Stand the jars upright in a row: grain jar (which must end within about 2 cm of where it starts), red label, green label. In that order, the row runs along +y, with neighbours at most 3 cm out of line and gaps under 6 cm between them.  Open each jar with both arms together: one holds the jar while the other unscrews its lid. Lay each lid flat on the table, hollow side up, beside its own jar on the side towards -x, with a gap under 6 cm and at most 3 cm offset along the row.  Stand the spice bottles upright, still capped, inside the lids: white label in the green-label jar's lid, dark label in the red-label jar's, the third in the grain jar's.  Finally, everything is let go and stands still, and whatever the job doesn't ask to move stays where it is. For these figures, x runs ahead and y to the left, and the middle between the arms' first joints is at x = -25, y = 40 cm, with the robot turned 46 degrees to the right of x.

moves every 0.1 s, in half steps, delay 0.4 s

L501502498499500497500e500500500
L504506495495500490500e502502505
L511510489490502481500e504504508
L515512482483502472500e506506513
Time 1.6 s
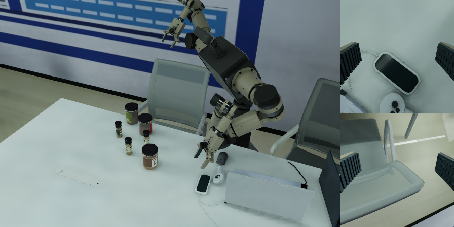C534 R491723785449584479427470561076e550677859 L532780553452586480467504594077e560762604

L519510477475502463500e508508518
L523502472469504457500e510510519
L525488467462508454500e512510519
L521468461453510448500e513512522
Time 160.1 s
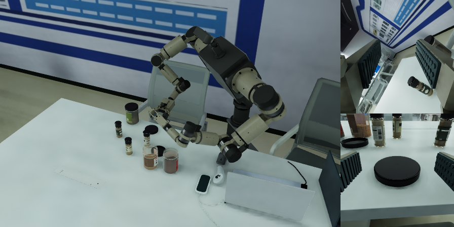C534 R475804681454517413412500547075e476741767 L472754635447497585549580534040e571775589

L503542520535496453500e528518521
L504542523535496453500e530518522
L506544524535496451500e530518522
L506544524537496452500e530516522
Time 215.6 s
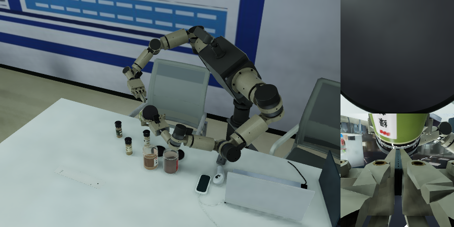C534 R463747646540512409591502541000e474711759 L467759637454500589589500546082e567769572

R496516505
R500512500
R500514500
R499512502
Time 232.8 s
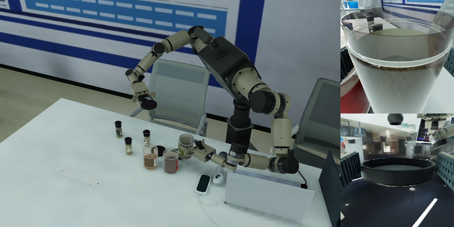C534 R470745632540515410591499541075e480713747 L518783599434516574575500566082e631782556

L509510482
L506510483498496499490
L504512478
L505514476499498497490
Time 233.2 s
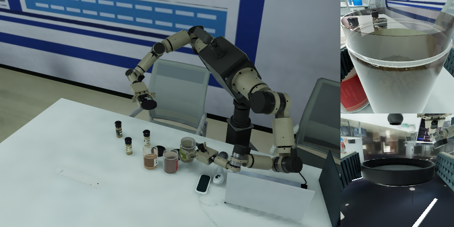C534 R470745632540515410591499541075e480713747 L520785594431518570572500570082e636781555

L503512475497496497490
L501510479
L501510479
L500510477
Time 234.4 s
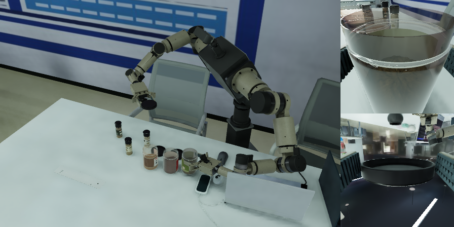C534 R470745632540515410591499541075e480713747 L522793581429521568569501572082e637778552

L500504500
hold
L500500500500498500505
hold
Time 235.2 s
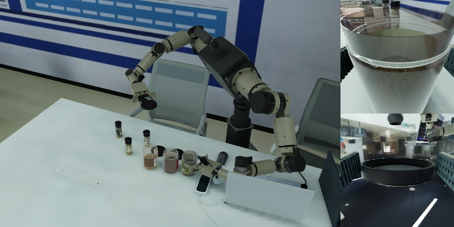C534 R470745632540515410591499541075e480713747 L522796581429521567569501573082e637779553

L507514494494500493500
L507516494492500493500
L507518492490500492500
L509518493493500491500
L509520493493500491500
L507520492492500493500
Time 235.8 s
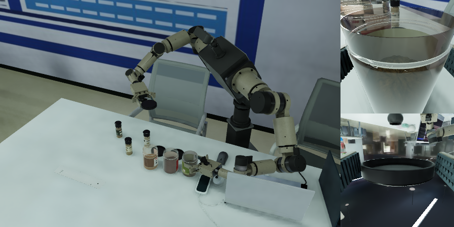C534 R470745632540515410591499541075e480713747 L523797580430525567569501572082e638778552

L507518492492500493500
L509516493493500491500
L509516493492500493500
L509518493492500493500
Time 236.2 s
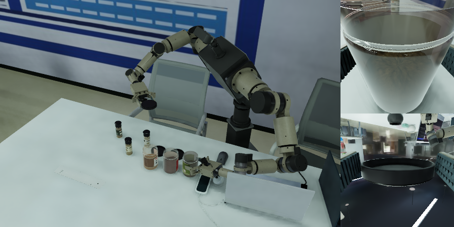C534 R470745632540515410591499541075e480713747 L524800579431532565569501572082e638777550

L507516494493500491500
L507498492
L510480491
L511476489
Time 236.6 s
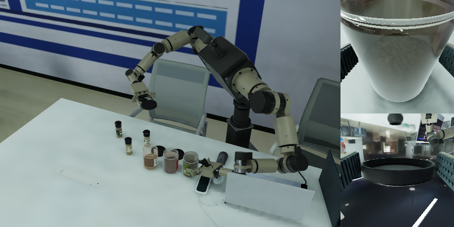C534 R470745632540515410591499541075e480713747 L526804577433540563569501572081e639776549

L511478489
L510478491
L509480493
L507480494
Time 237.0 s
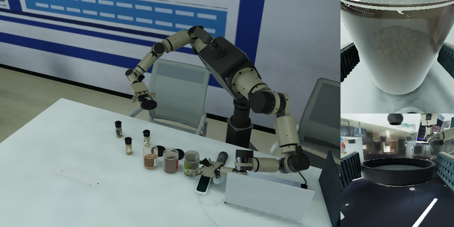C534 R470745632540515410591499541075e480713747 L528802576435544562569500572080e640774547

L507476494
L507474494
L505474493
L505474493
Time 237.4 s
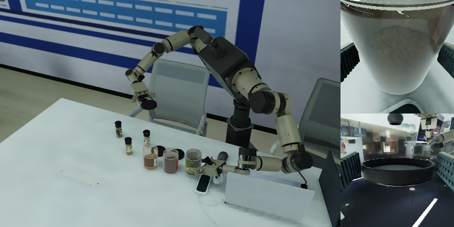C534 R470745632540515410591499541075e480713747 L530797574435544562569500572080e642771544

L507474494
L507474494
L503486497
hold
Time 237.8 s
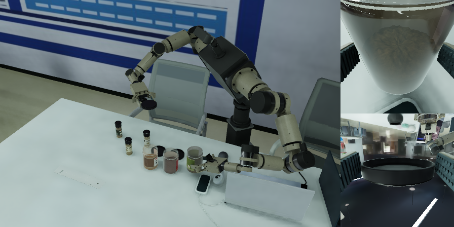C534 R470745632540515410591499541075e480713747 L531792572435544562569500572080e643769543

hold
hold
hold
L494510504500500500490
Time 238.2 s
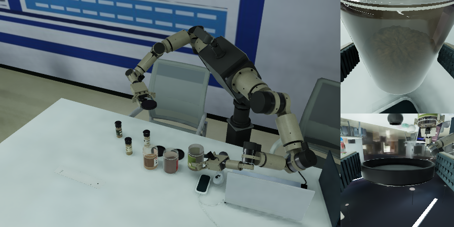C534 R470745632540515410591499541075e480713747 L532788572435544562569500572080e643767541

L490518509
L489520511
L489522511502498501490
L488522510
L489522511
L488522510501500503490
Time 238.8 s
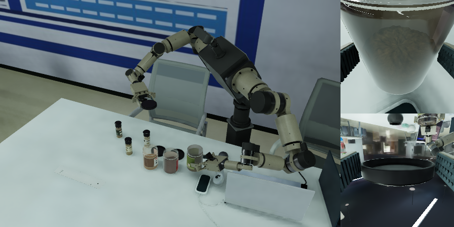C534 R470745632540515410591499541075e480713747 L531791573435544562569500572080e642769542

L489520511
L492520510
L493524508
L491524507
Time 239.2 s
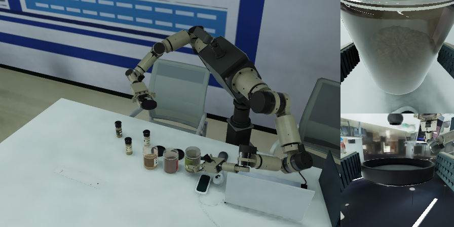C534 R470745632540515410591499541075e480713747 L528796575434543562568500573080e641772545

L491522507502500501490
L493520508
L493516506
L497512503
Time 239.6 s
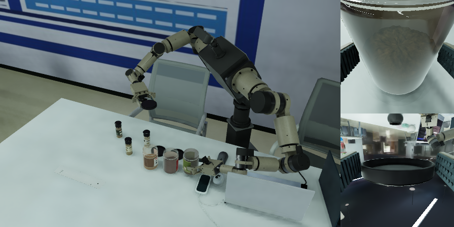C534 R470745632540515410591499541075e480713747 L526801577434542562568500573079e639774547

L499510502
L500510500
L500512500
L502508501
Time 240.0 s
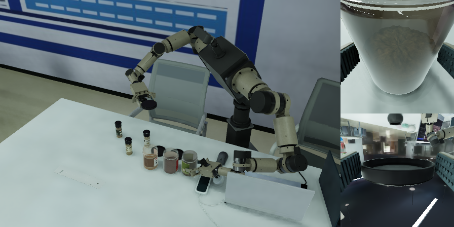C534 R470745632540515410591499541075e480713747 L525805578434541562568500573079e638776549

hold
L503502499500500500508
hold
hold
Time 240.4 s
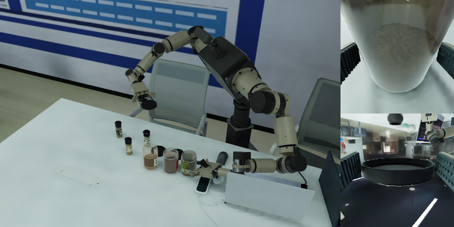C534 R470745632540515410591499541075e480713747 L524806578433541562568500573079e638777549

hold
hold
L503504499497500497500
L506508496494500493500
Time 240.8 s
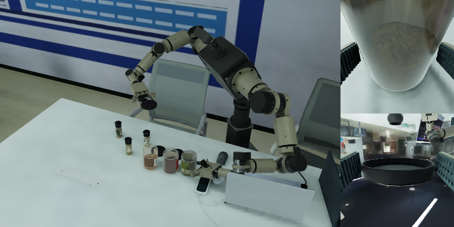C534 R470745632540515410591499541075e480713747 L525806578433541562568500573078e638777549

L505506493494500493500
L505506493494500493500
L506508496494500493500
L500500500500500500500
L500500500500500500500
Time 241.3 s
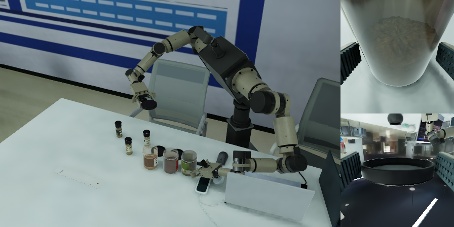C534 R470745632540515410591499541075e480713747 L525808578435545561568500573077e638776549

hold
hold
L501502498499500497500
L501504496497500497500
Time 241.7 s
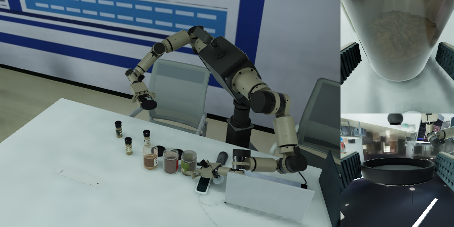C534 R470745632540515410591499541075e480713747 L526809577436548560568500573077e638776548

L504504495495500496500
L504506495494500493500
L503506497495500496500
L503502497497500497500
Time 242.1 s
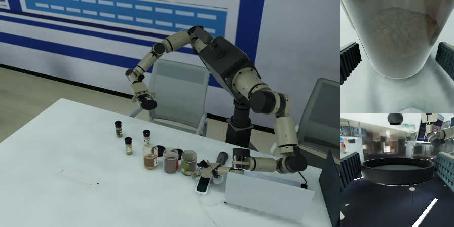C534 R470745632540515410591499541075e480713747 L526809577437550559568500573077e638775547

L504502495498500495500
L504500495
L504500495497500497500
L504502495
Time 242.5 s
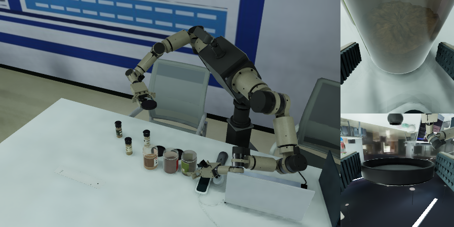C534 R470745632540515410591499541075e480713747 L527810576439554557568500573077e637775547

L503500497496500499500
hold
L503500497
L504502495499500497500
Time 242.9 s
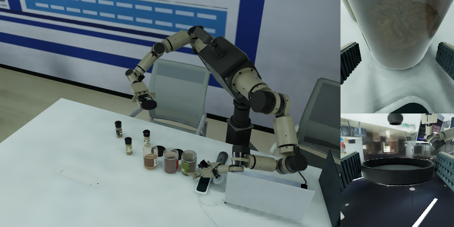C534 R470745632540515410591499541075e480713747 L528810575440557557568500573077e637774546

L503502497498500495500
L503500497
L504500495497500497500
L504500495
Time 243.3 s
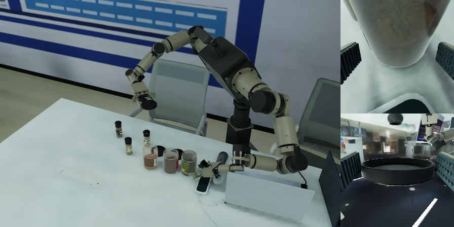C534 R470745632540515410591499541075e480713747 L529810575441558556568500573077e637774545

L503500497
L503500499498500499500
L501500498
hold
